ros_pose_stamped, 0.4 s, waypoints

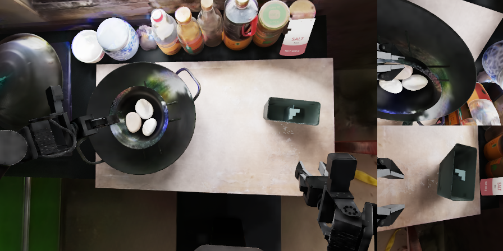R 204 -215 149, 47 0 -88, 0 -100 0, 46. L 334 360 118, 28 -55 -79, 17 -78 60, 8. Camera 280 12 871, 5 14 -99, 1 -99 -14
right_pose: {position: {x: 0.2039, y: -0.2154, z: 0.1491}, orientation: {x: 0.971, y: -0.001, z: 0.240, w: 0.002}}
right_gripper: {position: 0.0459}
left_pose: {position: {x: 0.3341, y: 0.3599, z: 0.1177}, orientation: {x: 0.938, y: 0.126, z: 0.106, w: 0.305}}
left_gripper: {position: 0.0083}

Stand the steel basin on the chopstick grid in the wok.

right_pose: {position: {x: 0.2032, y: -0.2157, z: 0.1487}, orientation: {x: 0.971, y: -0.002, z: 0.240, w: 0.001}}
right_gripper: {position: 0.0470}
left_pose: {position: {x: 0.3341, y: 0.3599, z: 0.1137}, orientation: {x: 0.938, y: 0.125, z: 0.106, w: 0.305}}
left_gripper: {position: 0.0278}
